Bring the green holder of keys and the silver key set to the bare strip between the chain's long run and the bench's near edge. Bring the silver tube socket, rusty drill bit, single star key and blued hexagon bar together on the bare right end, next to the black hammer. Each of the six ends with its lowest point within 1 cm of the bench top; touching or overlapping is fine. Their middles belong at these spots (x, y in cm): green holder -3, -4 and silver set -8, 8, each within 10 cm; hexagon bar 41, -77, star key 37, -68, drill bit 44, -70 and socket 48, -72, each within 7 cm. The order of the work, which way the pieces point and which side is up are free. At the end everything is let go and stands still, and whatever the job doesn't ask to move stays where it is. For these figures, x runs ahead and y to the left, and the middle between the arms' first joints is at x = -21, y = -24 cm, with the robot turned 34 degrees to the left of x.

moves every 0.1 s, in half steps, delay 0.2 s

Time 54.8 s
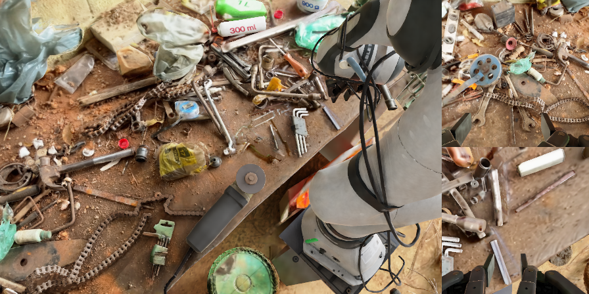C566 R590728391499600498598501518038e574572321 L384646237468589533569498572089e502595145

R495492472501478498500
R497494476503480497500
R497498479503482497500
R497500479503482500500
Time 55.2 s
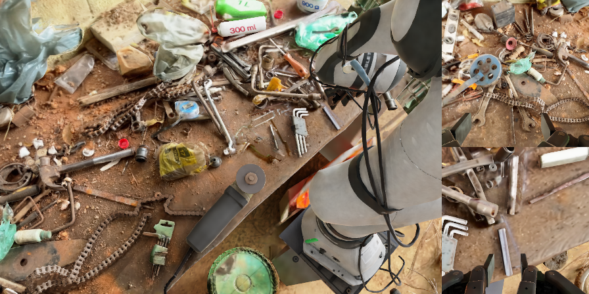C566 R588728386499600498595502531038e574571318 L384646237468589533569498572089e502595145

R496500478503482500500
R497498482503488500500
R498496487503492500500
R498492493
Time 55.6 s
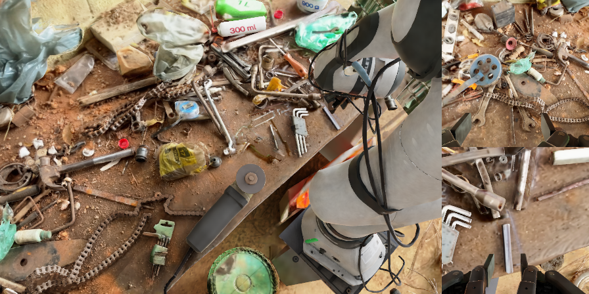C566 R588730384500600498592501539038e574571318 L384646237468589533569498572089e502595145

R500490497
R500490497
R500490497
R501492496
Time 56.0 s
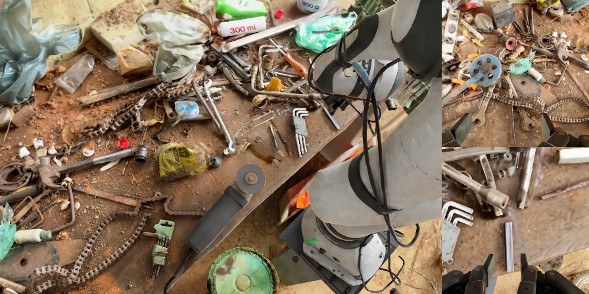C566 R587730383500600498591501541038e574571318 L384646237468589533569498572089e502595145

R501492496
R501496496
hold
hold
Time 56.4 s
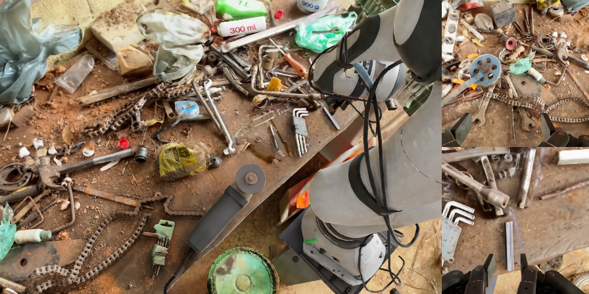C566 R587729383499600499591501542038e574570316 L384646237468589533569498572089e502595145

hold
hold
hold
hold
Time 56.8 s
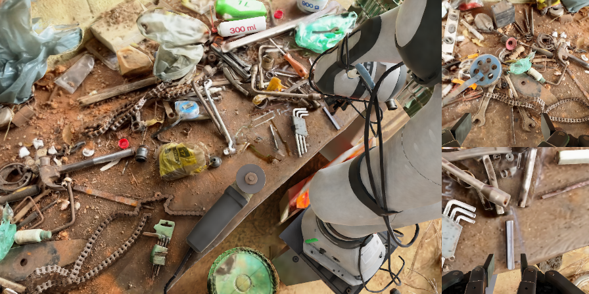C566 R587729382499600499591501542038e574570316 L384646237468589533569498572089e502595145

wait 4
R500522503498498499500
R500540503
R502552501498494499500
R499548502497494500500
R499548502
R499542504
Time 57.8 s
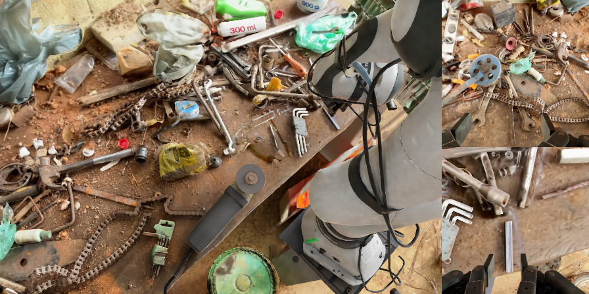C566 R587732382500600500590500543038e574571319 L384646237468589533569498572089e502595145

R501536508
R501534511
R501528511
R501526511
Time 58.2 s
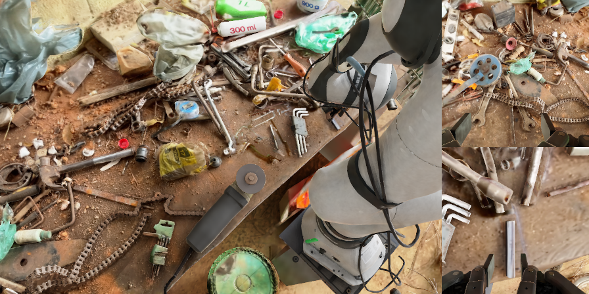C566 R587737381500600499590500544038e573573325 L384646237468589533569498572089e502595145

R501526511
R501524511
R501522511
R499520510
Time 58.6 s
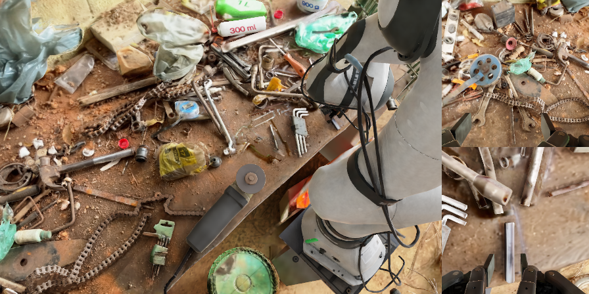C566 R587739381500600499590500544038e573575328 L384646237468589533569498572089e502595145

R499516510
R499514510
R499512510
R499510510
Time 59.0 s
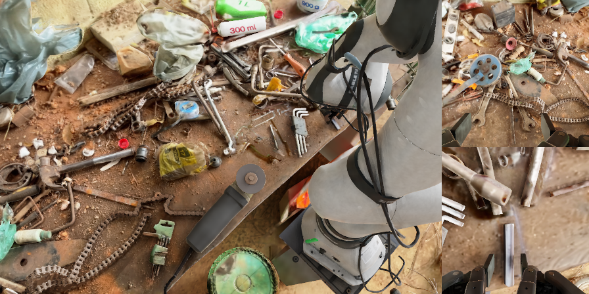C566 R587741381500600499590500544038e574576330 L384646237468589533569498572089e502595145

R501508508
R501508508
R499508507
R499508504
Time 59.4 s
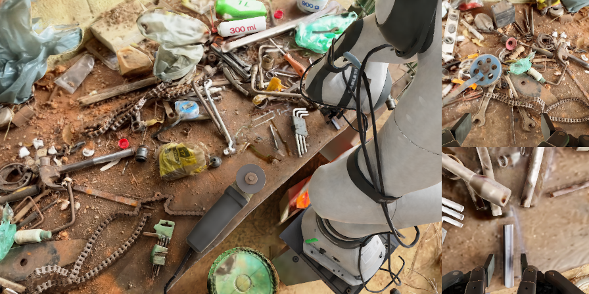C566 R587741382500600499590500544038e574576331 L384646237468589533569498572089e502595145

R500506503
hold
hold
hold
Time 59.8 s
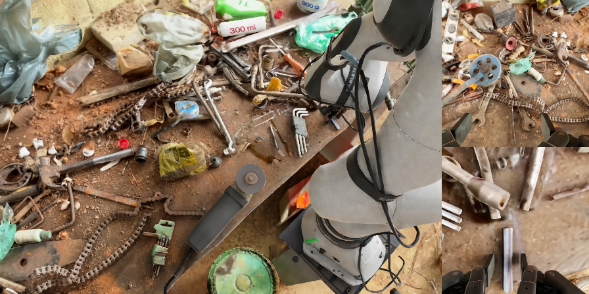C566 R587742383500600499589501545038e573577333 L384646237468589533569498572089e502595145

R498496499
R498496499
R498496499
R498496499
R498496499
R498496499
R498496499500500500463
R498496499500500500463
R498496499500500500465
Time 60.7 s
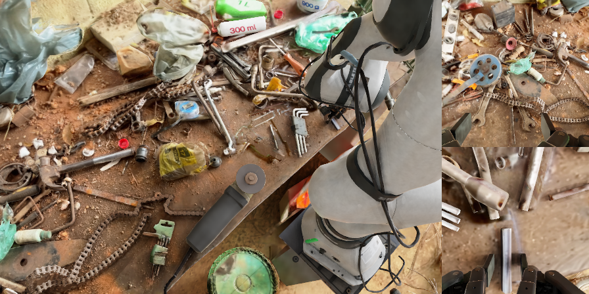C566 R588743383500600499589501545036e574577333 L384646237468589533569498572089e502595145

R498496499500500500475
R498496499500500500485
R498496499500500500487
R498478499500500500487
